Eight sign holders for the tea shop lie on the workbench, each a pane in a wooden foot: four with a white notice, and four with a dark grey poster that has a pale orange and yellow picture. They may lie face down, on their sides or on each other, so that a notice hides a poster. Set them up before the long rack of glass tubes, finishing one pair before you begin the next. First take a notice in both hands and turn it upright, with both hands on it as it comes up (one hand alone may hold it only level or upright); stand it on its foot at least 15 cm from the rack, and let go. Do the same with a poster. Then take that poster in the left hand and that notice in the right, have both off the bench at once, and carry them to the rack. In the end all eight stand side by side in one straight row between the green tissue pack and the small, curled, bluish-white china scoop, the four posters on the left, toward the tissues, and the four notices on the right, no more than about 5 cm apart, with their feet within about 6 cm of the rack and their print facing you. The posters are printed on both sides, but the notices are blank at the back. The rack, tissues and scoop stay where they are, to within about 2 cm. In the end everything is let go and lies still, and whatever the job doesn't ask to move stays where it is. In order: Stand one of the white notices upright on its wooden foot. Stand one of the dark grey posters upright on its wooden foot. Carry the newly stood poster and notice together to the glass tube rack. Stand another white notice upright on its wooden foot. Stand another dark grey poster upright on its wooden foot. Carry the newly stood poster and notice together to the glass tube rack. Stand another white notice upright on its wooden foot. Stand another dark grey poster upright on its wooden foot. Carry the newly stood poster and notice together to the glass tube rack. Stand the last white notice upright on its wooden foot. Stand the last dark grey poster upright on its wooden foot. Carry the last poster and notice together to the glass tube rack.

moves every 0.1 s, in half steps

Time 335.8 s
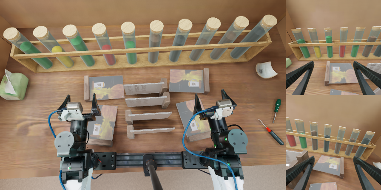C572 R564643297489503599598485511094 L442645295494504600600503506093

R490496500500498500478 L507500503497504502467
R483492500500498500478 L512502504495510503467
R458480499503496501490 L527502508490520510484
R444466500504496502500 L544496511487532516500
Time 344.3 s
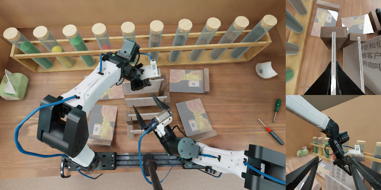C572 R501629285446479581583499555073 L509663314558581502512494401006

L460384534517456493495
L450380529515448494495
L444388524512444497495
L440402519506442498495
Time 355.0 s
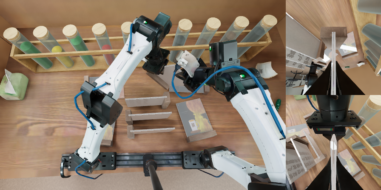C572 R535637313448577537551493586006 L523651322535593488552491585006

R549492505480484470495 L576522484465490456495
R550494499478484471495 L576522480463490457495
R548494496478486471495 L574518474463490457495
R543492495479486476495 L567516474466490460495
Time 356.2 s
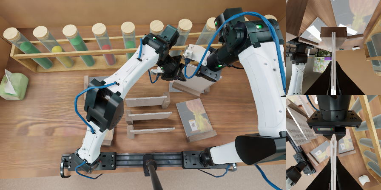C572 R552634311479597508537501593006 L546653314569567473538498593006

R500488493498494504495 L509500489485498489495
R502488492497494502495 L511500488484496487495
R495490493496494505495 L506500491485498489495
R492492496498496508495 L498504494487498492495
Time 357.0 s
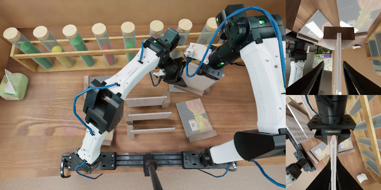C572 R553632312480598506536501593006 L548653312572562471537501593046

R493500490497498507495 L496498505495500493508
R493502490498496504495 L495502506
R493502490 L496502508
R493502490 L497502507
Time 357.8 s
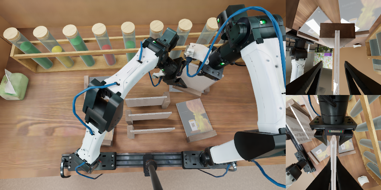C572 R552632311477597505535503594006 L548652312574560469537502593052

R502500496
R503500498
hold
hold
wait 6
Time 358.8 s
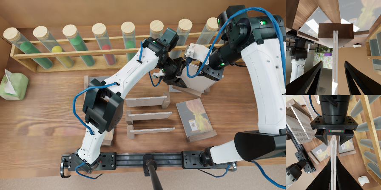C572 R552632311477597505535503594006 L548652312574560469537502593052

hold
hold
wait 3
L487492506
L476482511
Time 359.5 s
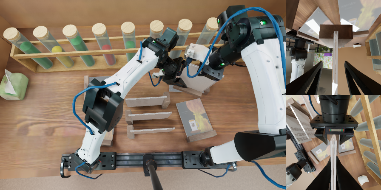C572 R552632311478597505535503594006 L547652312574560469537503593052

L458464519503500501521
L445450526504500499521
L443448527505502497510
R513502494498506501495 L463460520520500494500
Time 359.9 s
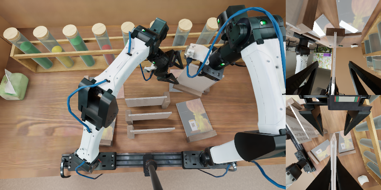C572 R552632311478597505535503594006 L538646317573561471534503594072

R528502488498512501495 L484478511530500491500
R551504479500520500495 L491484494529500492500
R572504475500528500495 L491472484524498496500
R577504474500530500495 L493466483522498497500
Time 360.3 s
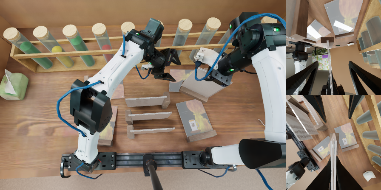C572 R561633306479598506545505589006 L536646320576562481533488594072

R576506477502530499495 L494472485519498496500
R577510478501530497495 L496478483518498498500
R581510476499532498495 L498482482516498499500
R559506484499522498495 L499480481512498499500
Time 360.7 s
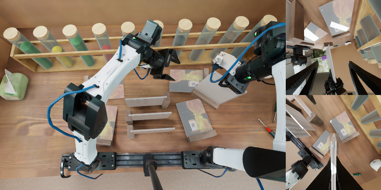C572 R574634301481598509560505580006 L535646320577562488531479593072

R559508484501522497495 L501478480512498499500
R564510480500522500495 L502478482513498498500
R579512477499528498495 L501478480516496499500
R556508486502518499495 L501478480512498499500
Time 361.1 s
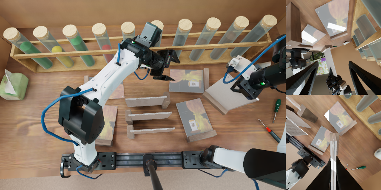C572 R584635297483598510572505569006 L535646320578562493530472591072

R557512488501518497495 L501478480513498498500
R566514486500524500495 L502478482515498497500
R578516483499528498495 L501480480516496499500
R582522485499530498495 L501478480518496498500
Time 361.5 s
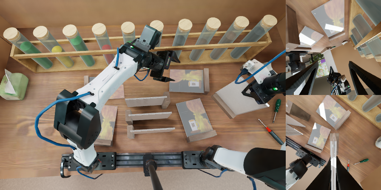C572 R595637294486598513582504557006 L536646321579561500528464589072

R583530490496532498495 L502478482519496496500
R575532492494530499495 L499482481516496499500
R573544501493532500495 L499484481516496499500
R576556508491536501495 L500484483518496498500
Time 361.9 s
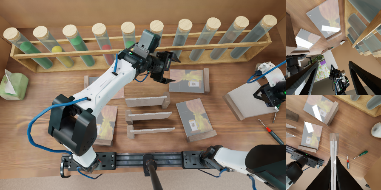C572 R607640293491598516590501544006 L536646321580560507526455585072

R567556510489534502495 L500482483518496498500
R562562516488536503495 L499482481518496498500
R559568523489540502495 L500482483519494496500
R553564524491538504495 L499482484516496499500
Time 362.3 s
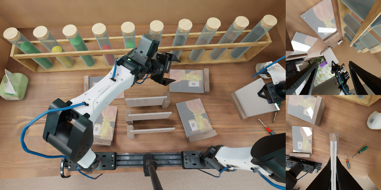C572 R616648296495599516596501528006 L536645321581557514523446581072

R545562516489534505495 L498484482518494498500
R542560515491532504495 L499484484522494497500
R533558509492524503495 L498484482525494497500
R520556501492518503495 L497484485525494497500
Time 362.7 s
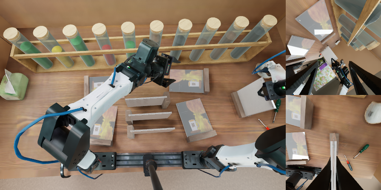C572 R621655299496599515599501516006 L536645321581553523520437575072

R509544496492512503495 L495484486528494498500
R509534496494508502495 L495486486528494498500
R509524499495506503495 L495486486530494498500
R509520499495504503495 L495486486530494498500
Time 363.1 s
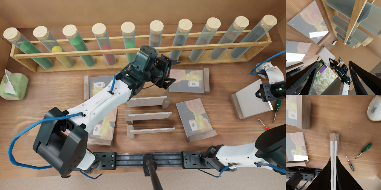C572 R621658298496599514599502514006 L536645321582547532516427566072

R510518500497504502535 L493488486529494500500
R510518500497504502535 L491488487529494500500
R510518500495504503522 L491486487530494498500
R509518499495504503500 L491486487530494498500
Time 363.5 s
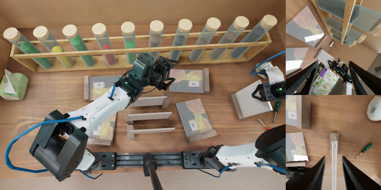C572 R622658298496599513599502514040 L535645321582540541512417555072

R507516500497504502532 L491486487530494498500
R506510501498504501532 L489486488529494500500
R504490499497502499516 L489486488529494500500
R504472495 L488486486530494498500
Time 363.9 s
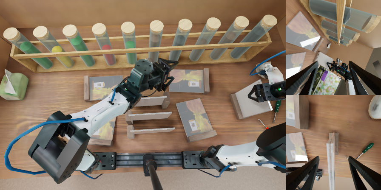C572 R622659298495599512599504513071 L534644321581531549509410543072

R505442494 L488486486528494498500
R511416495 L487488487524496500500
R512410497504500495500 L487486487522496500500
R490422514512498489500 L487486487522496500500
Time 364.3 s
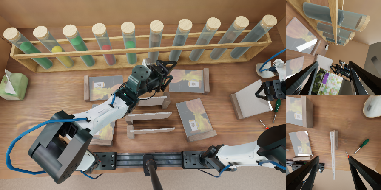C572 R623648297495599511599504511071 L532644321581524554506406532072

R464438529519498485500 L487486487522496500500
R442442535522500483500 L485488489522496500500
R423454540528502484500 L485488489522496500500
R416478536530506487500 L485492489520494501500
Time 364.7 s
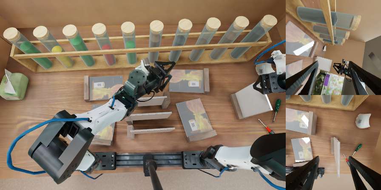C572 R615641304504597524599493512071 L531642321580516558504403522072

R413500533528508491500 L484496491520494501500
R435504515517508496500 L487498492514496503500
R442516511516510499500 L488504493511496502500
R441532514518510498500 L488506493511496502500
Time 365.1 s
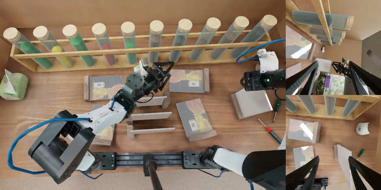C572 R606644309509593536599488508071 L529640321580510560502401514072

R427544514521510498500 L487508495512494504500
R445530504514508500500 L488514493508496504500
R452534501513510501500 L489512495508496504500
R454542507516510499500 L491510494507496503500
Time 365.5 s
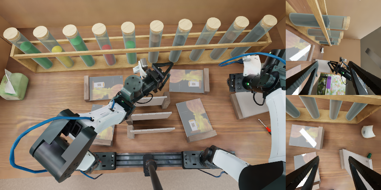C572 R597652312510589545599487503071 L529640320579506561501400509072

R441556506516510499500 L489510495507496503500
R454540497510510500500 L491512494505496504500
R457540498511510502500 L492512496
R457544505517510500500 L494510495
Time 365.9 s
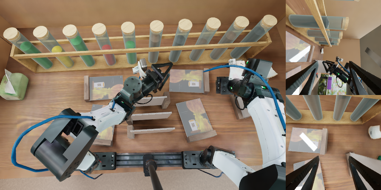C572 R590661314512585552599487499071 L528641320579505562501400507072

R447556505517510500500 L494510495
R461544496510508500500 L494508495
R471538500508508502500 L494510495
R477534509510508500500 L495506496
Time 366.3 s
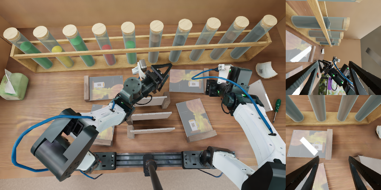C572 R584668316513580558599488495071 L527642320578506562503400507072

R476538507508506502500 L496500498
R478544500
R483538500500504500500 L499496498
R484528501 L499494498
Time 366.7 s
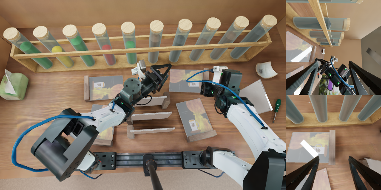C572 R581674318513578561599489492071 L527642320578507563503400507072

R488524501 L500494500
R494520502 L500494500
R495518503 L500494500
R495518503 L502494499
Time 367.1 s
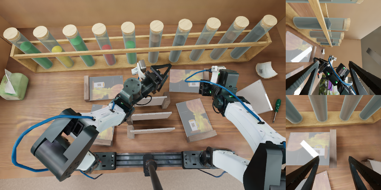C572 R581677320514578561599489491071 L527642320578507563503400507072

R495518503 L502494499
R496514501 L500494500
R496510498 L500494500
R495506496 L500494500
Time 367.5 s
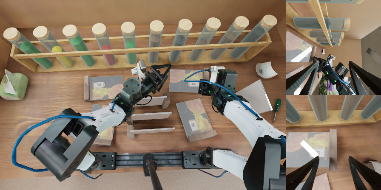C572 R581678320514579560599489491071 L527642320578507563503400507072

R495504496 L500494500
R495506496
R495504496
R494504495
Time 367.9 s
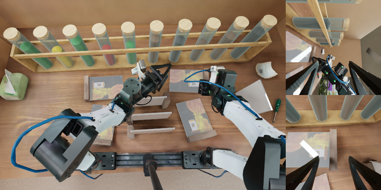C572 R581678320514579560599489491071 L527642320578506563503400506072

R495502496
hold
hold
hold
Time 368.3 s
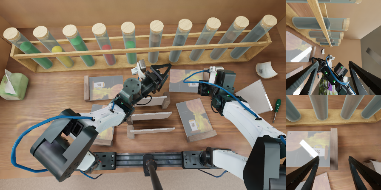C572 R580679320514579560599488492071 L527642320578506563503400506072

hold
R501500504 L488500496503500498500
R501502509 L475500493508498497500
R504512524 L483506497506500498500
R506522537503500501500 L493514505
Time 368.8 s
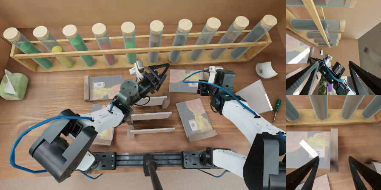C572 R581681321514579560599488492071 L525640320577502564500400502072

R507530546 L501514504
R510526549 L502516503
R510518546 L502514503
R511508544 L501516504
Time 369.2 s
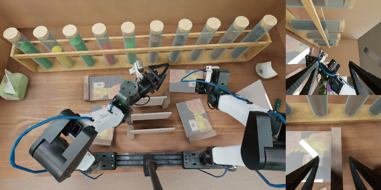C572 R581688325514580559599488492071 L525640320577502564500400502072

R508498536 L502514503
R508492529 L501512502
R506492523 L503504501
R506492520
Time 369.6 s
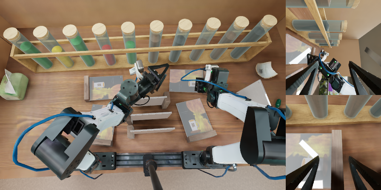C572 R581689327514579560599488492071 L525642320577503564501400503072

R506492520
R506492520
R505492518503498501460
R505492514503498501460
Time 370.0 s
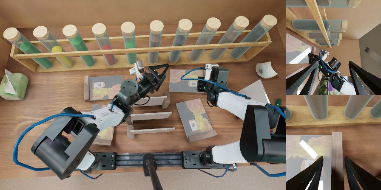C572 R581688329514579560599488492042 L525642320577503563502400503072

R505492511503498501460
R503496505502498499467
R499496503500498500478
R499496503500498500478
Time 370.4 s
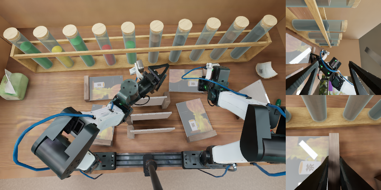C572 R582688329514578561599488492023 L525642320577503563501400503072

R499496503500498500478
R499494503
R499490503
R499474503
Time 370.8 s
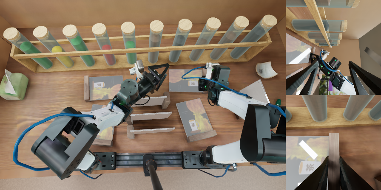C572 R582688329514579560599488493023 L525642320577503563501400503072

R501458502
R504430502506498501490
R509404506508494502490
R511394519514494503490
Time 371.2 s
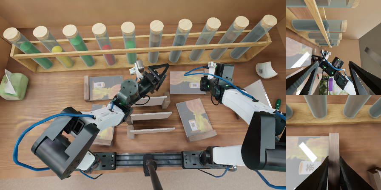C572 R583683327512583554599488495023 L525642320577503563501400503072

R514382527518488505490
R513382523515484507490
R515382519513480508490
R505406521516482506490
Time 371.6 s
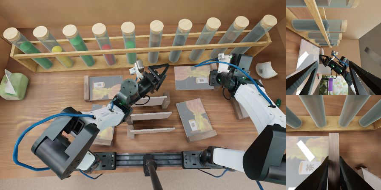C572 R587668329507582556600492500015 L525642320577503563501400503072

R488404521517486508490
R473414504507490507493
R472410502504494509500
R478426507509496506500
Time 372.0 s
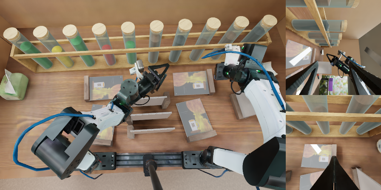C572 R585656331501581558600495505000 L525642320577503563501400503072

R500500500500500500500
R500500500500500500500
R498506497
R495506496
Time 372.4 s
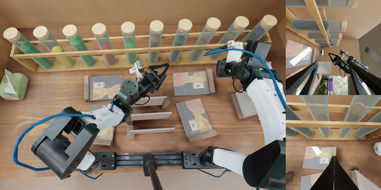C572 R585653332501580560600495505000 L525642320577503563501400503072

R495506496
R495516489497500499540
R495524482497500499540
R495550465495502496540
R494574446494504495533
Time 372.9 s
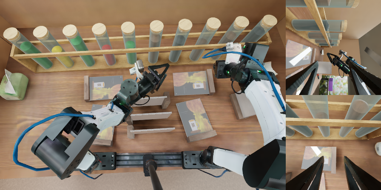C572 R585657331501580561600495505056 L525642320577503563501400503072

R495562447494504495524
R499558445495504493508
R500558447497504492500
R499564442494504492500
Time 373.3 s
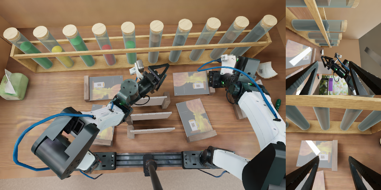C572 R585666324503580560600493504071 L525642320577503563501400503072

R499550452493504493500
R502544467495504493500
R503540476498504494500
R503544476497504495500
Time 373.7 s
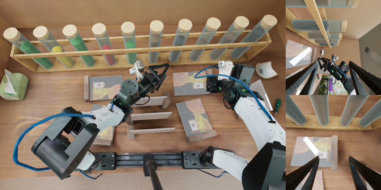C572 R585671322506579561599490503071 L525642320577503563501400503072

R500546476493504497500
R500544476492502496500
R499542474491502497500
R500542478492502498500
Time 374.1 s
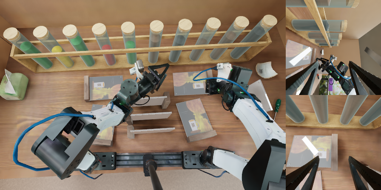C572 R586673321507579561599489503071 L525642320577503563501400503072

R500540486492502498500
R498542487490502500500
R497540485490502500500
R497532485492502498500
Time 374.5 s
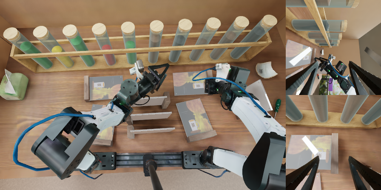C572 R586676322507580560599489503071 L525642320577503563501400503072

R498526482494502499500
R498522482494504499500
R498524479494502499500
R498524479492504498500
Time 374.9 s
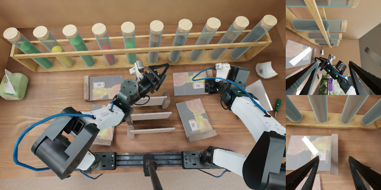C572 R586677323507579560599489503071 L525642320577503563501400503072

R497526478492502498500
R498520482494502499500
R497514488
R497506495
